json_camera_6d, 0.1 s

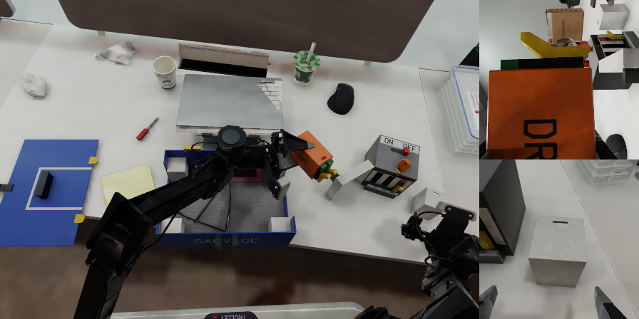R 495 155 829, 27 -47 84, 94 30 -14, 77. L 156 -14 752, 100 -5 8, -4 50 86, 68. Camera 850, 4 -49 -87
{"right": {"position": [0.495, 0.155, 0.829], "rotation": [0.188, -0.830, -0.526, 0.944, 0.301, -0.137], "gripper": 0.077}, "left": {"position": [0.156, -0.014, 0.752], "rotation": [0.085, 0.863, -0.498, -0.040, 0.502, 0.864], "gripper": 0.068}}

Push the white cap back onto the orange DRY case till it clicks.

{"right": {"position": [0.501, 0.160, 0.834], "rotation": [0.219, -0.828, -0.516, 0.932, 0.334, -0.140], "gripper": 0.077}, "left": {"position": [0.156, -0.014, 0.752], "rotation": [0.085, 0.863, -0.498, -0.038, 0.502, 0.864], "gripper": 0.027}}
